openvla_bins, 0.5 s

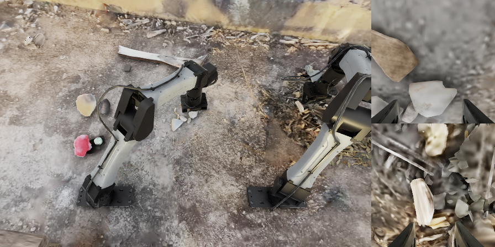R 512 -94 771, 4 46 89, 100 -9 0, 35. L 33 -52 815, 1 46 89, 99 -11 5, 55. Camera 733, -2 -46 -89

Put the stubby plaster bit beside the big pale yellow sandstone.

127 119 110 128 128 128 90 128 129 131 128 128 128 139
